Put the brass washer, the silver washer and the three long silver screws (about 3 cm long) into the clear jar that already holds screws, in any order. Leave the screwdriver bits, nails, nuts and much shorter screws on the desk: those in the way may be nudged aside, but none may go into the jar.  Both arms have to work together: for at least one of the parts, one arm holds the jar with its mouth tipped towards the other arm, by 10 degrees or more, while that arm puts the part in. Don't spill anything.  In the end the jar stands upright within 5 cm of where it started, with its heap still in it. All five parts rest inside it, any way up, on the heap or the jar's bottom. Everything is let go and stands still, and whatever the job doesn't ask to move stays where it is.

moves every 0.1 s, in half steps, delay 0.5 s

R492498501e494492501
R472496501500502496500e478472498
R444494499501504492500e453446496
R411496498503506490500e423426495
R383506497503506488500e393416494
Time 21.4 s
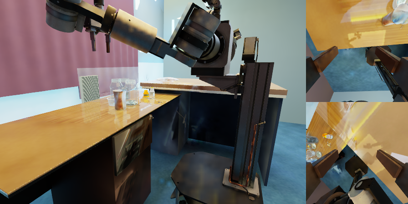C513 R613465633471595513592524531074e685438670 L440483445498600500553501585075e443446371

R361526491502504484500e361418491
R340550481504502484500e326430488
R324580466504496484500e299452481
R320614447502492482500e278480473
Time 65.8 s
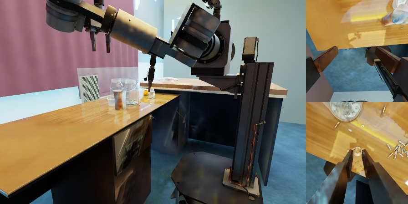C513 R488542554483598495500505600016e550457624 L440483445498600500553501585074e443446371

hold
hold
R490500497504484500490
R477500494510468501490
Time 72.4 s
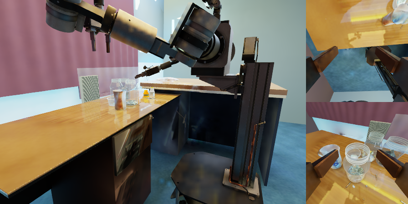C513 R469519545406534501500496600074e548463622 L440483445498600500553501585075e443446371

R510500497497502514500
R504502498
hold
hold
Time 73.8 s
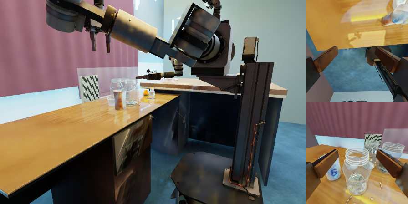C513 R471521545400508506506500600074e545479616 L440483445498600500553501585075e443446371

R482514502e509542509
R488510503
R488504501
R482502502
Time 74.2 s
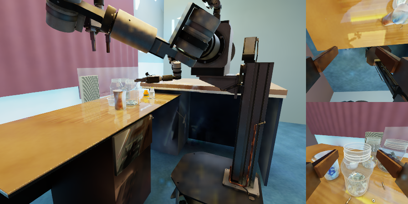C513 R468526545400508506506500600074e546487617 L440483445498600500553501585075e443446371

R482500502e507524505
R486500501e507528505
R486502503
R488500501
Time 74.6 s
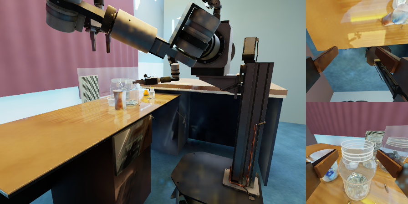C513 R465529545400508506506500600074e547493618 L440483445498600500553501585075e443446371

R490500501
R490500501e506520501
R490500501e506526503
R494502503
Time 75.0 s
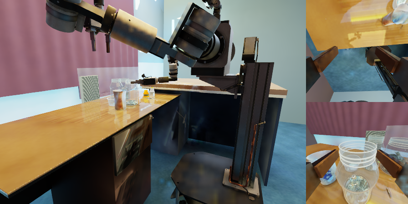C513 R461529545400508506506500600074e548496619 L440483445498600500553501585075e443446371

R496502500
R494500501
R494500501
R494500501e506520501
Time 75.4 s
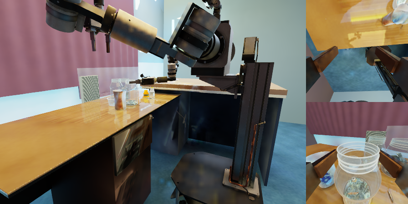C513 R459528545400508506506500600074e548497619 L440483445498600500553501585075e443446371

R496500500e506524503
R498502502500502500460
R500500500500500500460
R500500500500500500460
